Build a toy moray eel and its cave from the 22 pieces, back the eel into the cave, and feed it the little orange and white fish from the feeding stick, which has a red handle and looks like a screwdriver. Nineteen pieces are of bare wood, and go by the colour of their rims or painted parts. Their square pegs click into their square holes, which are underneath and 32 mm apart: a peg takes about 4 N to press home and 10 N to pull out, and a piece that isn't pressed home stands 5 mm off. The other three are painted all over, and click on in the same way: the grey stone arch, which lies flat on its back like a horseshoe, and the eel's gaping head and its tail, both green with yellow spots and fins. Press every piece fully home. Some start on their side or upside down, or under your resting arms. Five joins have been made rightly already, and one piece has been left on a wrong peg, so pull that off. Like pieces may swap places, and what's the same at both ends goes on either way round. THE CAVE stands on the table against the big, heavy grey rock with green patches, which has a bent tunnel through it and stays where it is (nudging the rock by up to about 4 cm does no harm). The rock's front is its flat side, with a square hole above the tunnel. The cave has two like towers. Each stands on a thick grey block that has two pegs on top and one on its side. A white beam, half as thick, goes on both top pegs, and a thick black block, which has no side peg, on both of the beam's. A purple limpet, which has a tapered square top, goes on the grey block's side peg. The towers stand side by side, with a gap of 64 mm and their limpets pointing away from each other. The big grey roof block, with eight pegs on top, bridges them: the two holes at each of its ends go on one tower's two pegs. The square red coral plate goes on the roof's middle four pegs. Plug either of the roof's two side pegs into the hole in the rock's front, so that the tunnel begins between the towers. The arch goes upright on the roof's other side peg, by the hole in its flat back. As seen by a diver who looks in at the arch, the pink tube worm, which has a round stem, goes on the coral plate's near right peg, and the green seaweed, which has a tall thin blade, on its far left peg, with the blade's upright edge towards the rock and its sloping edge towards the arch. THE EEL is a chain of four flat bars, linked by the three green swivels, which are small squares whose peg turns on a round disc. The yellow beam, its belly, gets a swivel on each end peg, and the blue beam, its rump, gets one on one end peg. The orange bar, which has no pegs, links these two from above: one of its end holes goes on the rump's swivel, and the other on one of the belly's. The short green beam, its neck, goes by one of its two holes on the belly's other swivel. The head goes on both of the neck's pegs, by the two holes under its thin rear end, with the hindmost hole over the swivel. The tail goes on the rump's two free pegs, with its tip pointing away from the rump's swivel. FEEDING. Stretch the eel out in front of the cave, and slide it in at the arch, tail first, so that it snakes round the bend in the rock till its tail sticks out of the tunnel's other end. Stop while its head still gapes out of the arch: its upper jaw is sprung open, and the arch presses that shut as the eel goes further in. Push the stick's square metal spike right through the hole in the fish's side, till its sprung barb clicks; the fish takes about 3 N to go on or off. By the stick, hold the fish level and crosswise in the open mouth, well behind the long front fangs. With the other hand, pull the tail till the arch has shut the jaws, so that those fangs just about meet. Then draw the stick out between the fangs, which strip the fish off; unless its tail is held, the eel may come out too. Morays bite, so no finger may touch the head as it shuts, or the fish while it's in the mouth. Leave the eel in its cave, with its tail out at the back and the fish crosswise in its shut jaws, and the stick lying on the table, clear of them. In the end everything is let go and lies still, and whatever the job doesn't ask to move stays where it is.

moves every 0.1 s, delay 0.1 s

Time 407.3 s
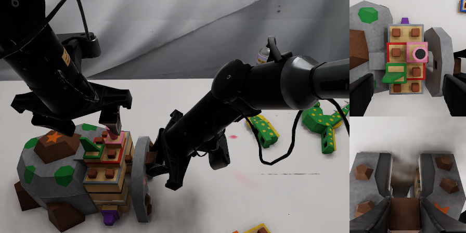C543 R488591318437578503497501400030 L468566317503597525600498496074

R496502507
R498501505
R497501504
R495500503
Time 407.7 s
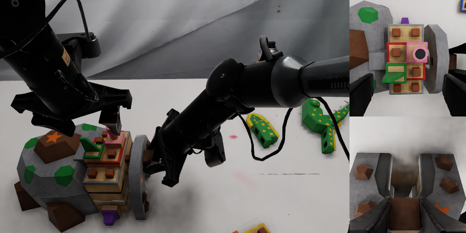C543 R487592320437578502497501400030 L468566317503597525600498496074

R497500503
hold
hold
hold
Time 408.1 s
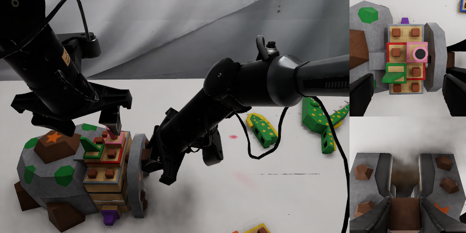C543 R486592320437578503496501400030 L468566317503597525600498496074

R499499500
hold
R498499500
hold
R498500500
hold
